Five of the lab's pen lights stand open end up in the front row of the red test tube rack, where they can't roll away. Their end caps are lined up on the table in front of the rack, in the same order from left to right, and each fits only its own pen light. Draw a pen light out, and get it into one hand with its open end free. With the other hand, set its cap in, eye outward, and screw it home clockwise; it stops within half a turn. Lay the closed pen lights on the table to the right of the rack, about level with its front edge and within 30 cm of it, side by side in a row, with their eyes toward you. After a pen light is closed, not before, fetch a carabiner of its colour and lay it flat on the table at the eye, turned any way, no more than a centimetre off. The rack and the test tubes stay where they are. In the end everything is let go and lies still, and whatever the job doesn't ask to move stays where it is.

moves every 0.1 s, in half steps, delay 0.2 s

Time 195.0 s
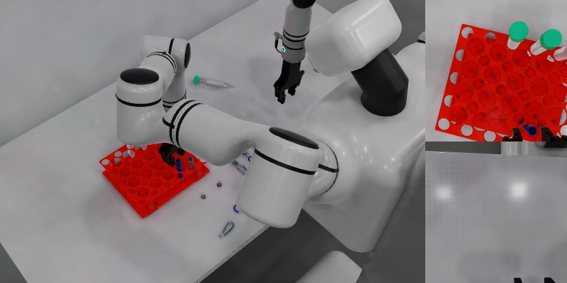C553 R550761485500600500429500430033e599661488 L482761434500600500555500584031e476654386

L500516498
L500516498
L500510498
L500504498
L498502498
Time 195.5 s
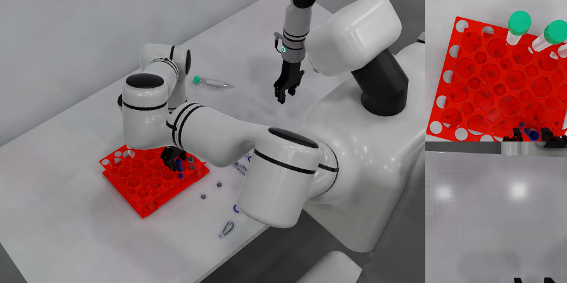C553 R550761485500600500429500430033e599661488 L483765433500600500555500584031e478657386

hold
R492498490492510499500 L498504498500500500469
R485498479484522499500 L498506498500500500469
R471496458472540499500 L500504498500500500482
R465494445462552499500 L500502498500500500488
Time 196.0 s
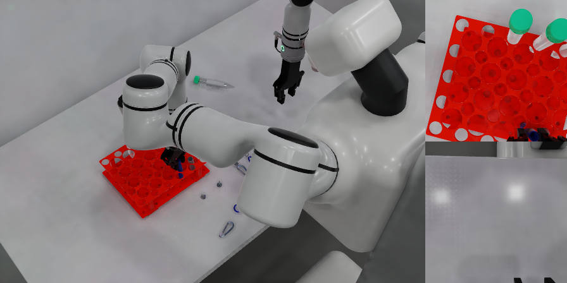C553 R549761483500600494424496436033e598662488 L483765433500600500555500584013e478657386

R454492435455560500500 L500484498500500500488
R455494431451564500500 L498466498500500500488
R456494427449566499500 L496444497
R457494430449566499500 L496428501
R455494431449566499500 L500424502
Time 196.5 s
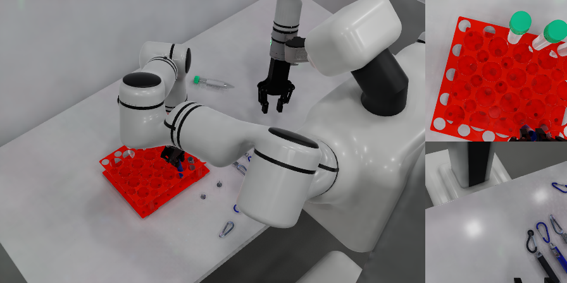C553 R537758466484588456402480496033e597670484 L483758433501600500555500584013e475652385

R455494431449566499500 L500426502502502500490
R457494434453564500500 L523452506512506492490
R460494436455560500500 L541476509521508485490
R467494446461550501500 L573506511533512473490
R473496455469542501500 L595520514543516465490
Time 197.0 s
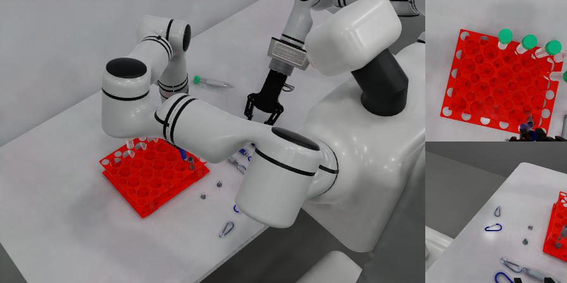C553 R526756452456568442415490552033e605679479 L488746434506600507558491581013e471647378

R479498468480528501500 L604528512543518463490
R486498477486518502500 L600526511541516462490
R492498490492510501500 L584516517531510471490
R497500493 L574510519520504479490
L550498525510504490490
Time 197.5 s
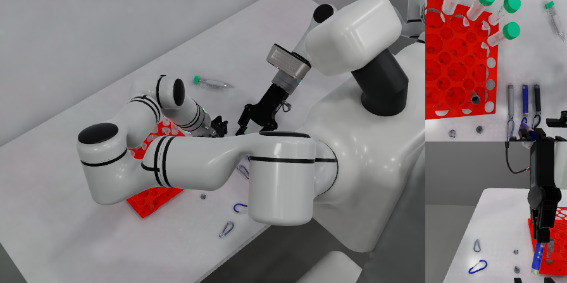C553 R522755445442558443430500571033e613686473 L511751439536585537560448561013e466659362

L531496522
L515494519
L514494515
L507496507
L504498503
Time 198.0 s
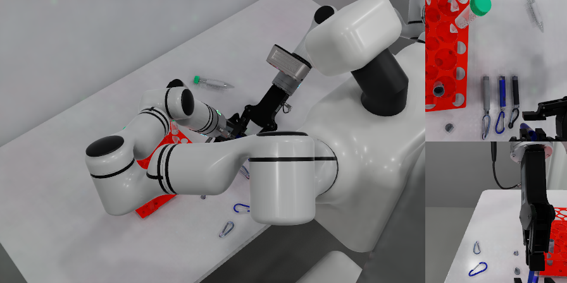C553 R522755445442558443430500571033e613687473 L520750444541582540558442557013e468664362

hold
hold
hold
R500500500500500500467
R500500500500500500467
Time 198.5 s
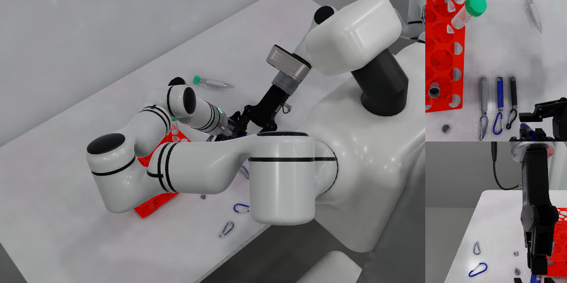C553 R521755444442558442430500571033e613687473 L520750444541582540558443557013e468664363

R500500500500500500479
R500500500500500502486
R500500500500500502486
R500500500500500500486
hold
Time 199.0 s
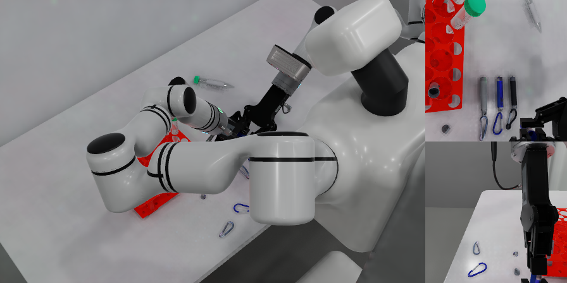C553 R521755445441557443430500571015e613687472 L520750444541582540559443557013e468664363

hold
hold
hold
L498498500500500500514
L496496497500500500507
L490480490
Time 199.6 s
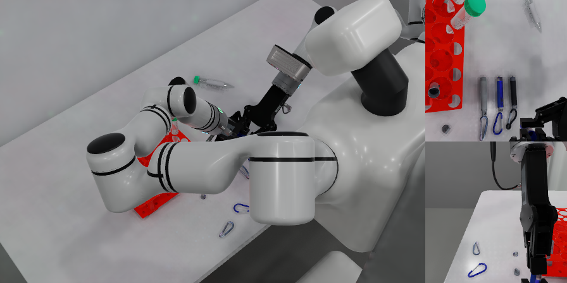C553 R521755445441557443430500572015e613687472 L520750444541582540559443557013e468663362

R502500500500500500489 L478466484
R502500500500500500489 L466482474493494507500
R500500500500500500489 L457504464486490512500
L450540451474488524500
L439568443464482532500
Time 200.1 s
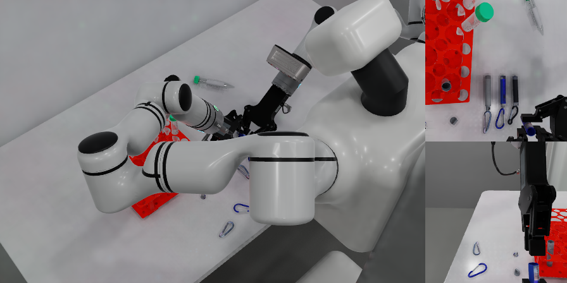C553 R521755444442557443430500571013e613687472 L515747439537585537558447562019e467659363

L440582437457482535500
L440588437455480537500
L450582447462484532500
L467570458472488524500
L483554479486494512500
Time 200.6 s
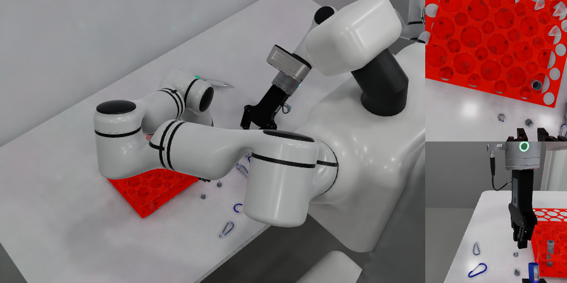C553 R521755444442557443430500571013e613687472 L500767422506600507552491585019e471658374

L495544491493498505500
L500530500
L502522498
L500518500
L498518500
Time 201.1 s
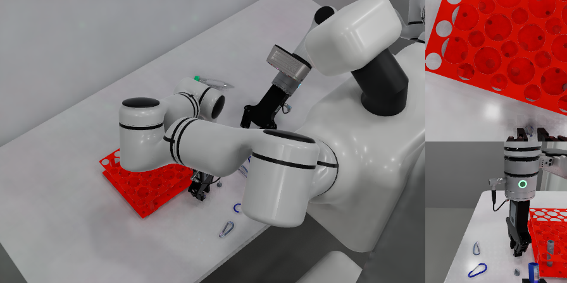C553 R521755444442557443430500571013e613687472 L498776420500600500550500587019e476664381

L498510500
L498504500
hold
hold
hold
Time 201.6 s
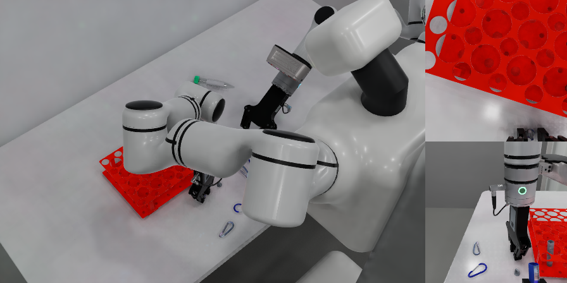C553 R521755444442557443430500571012e613687472 L498779420500600500550500587019e477665381

hold
hold
hold
L500500500500500500481
L500500500500500500481
L500500500500500500491
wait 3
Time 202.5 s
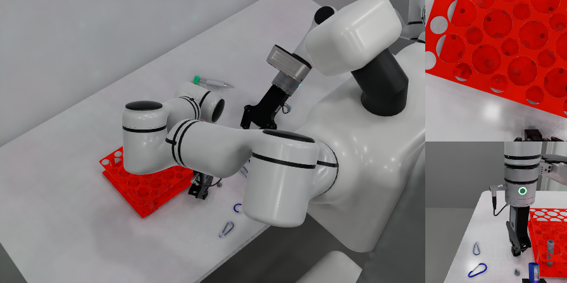C553 R521755444442557443430500571012e613687472 L498779420500600500550500587001e476665379

L500480500509504493499
L502460500516508489499
L506436513525512482499
L517420529533516475499
L535408545540518470499
L545406555542518467499
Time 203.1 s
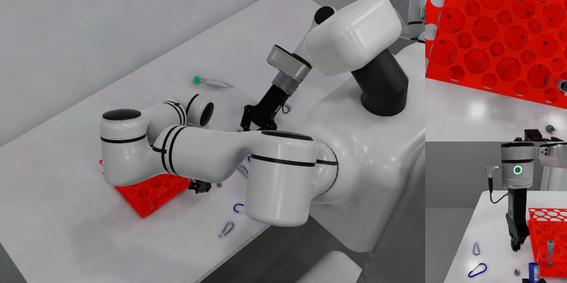C553 R521755444442557443430500571012e613687472 L502767423514598516558479579001e469660369

L549414555538516468499
L542426548531510471499
L540450539520506481499
L533470534510500490499
L528484527505502497499
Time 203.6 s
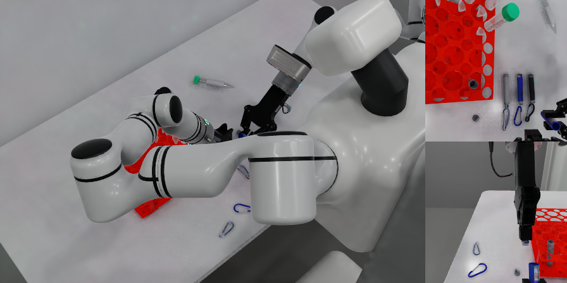C553 R521755444442557443430500571012e613687472 L513748436540582540558443558001e464658356

L523488522
L516494515
L514496513
L509496508
L503498505
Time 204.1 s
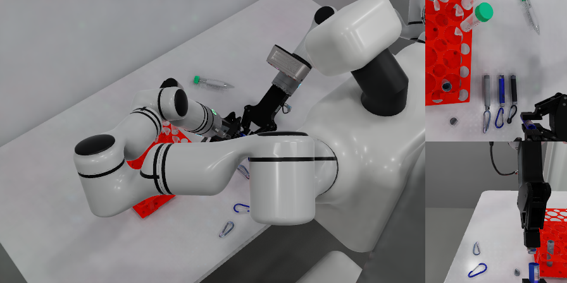C553 R521755444442557443430500571012e613687472 L518746440541581541558441557001e465659359

L502498502
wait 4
L506500503
L507506505
L507510505
L507514507
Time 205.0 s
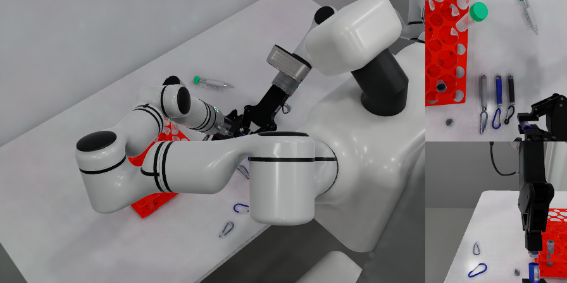C553 R521755444442557443430500571013e613687472 L519746441542581541558441557001e466659360

L507514507
L507510505
L507506505
L505506505519538518499
R498496500 L507506505538574537499
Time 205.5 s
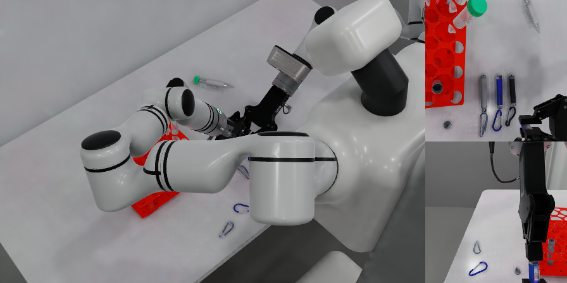C553 R522756445442558443430500571013e613687472 L520748443541581541558442557001e467661362

R498494498 L508506503542582540499
R497494495 L506506501543584542499
R497494495 L506506501543584542499
R495492493 L506506501543584542499
R495490493 L504506501542582542499
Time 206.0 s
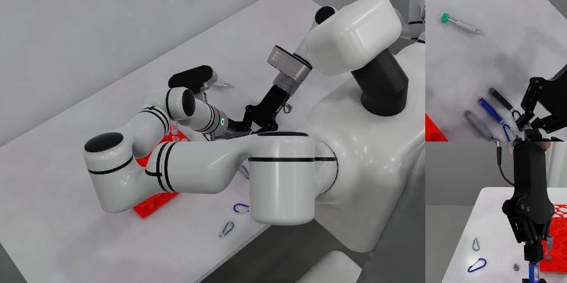C553 R522757446442559444430500572013e614687472 L520750444541581542591467474001e467663362

R495490491 L502506498542582542499
R493488491 L499506496541582544499
R494488489 L497506495542582542499
R494488489 L500500500500500500499
R494488489 L500500500500500500499
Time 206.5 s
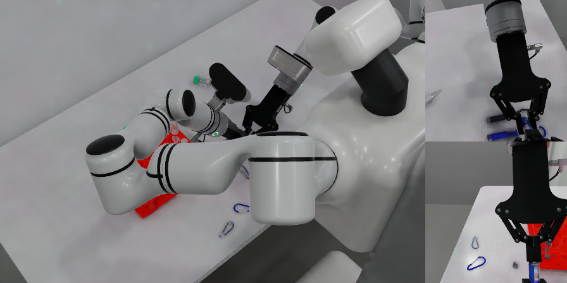C553 R522757446442559444430500572014e614687472 L520750444541581542545522413002e468664362

R493490491 L498500498514528515499
R495490491 L498498498505510505499
R495492491 L498498498
R495492491 L499498496
R497494493 L499496496
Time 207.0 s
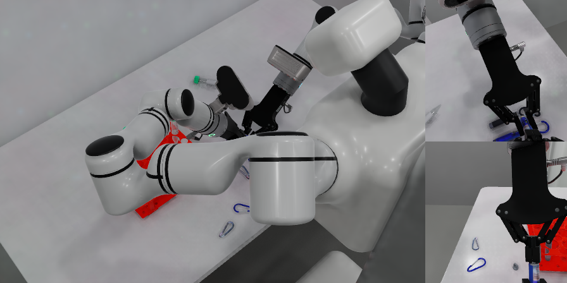C553 R522757446442559444430500572013e614687472 L520750444541581542545522413001e468664362

R497494493 L496496497
R497496495
R498498498
hold
hold
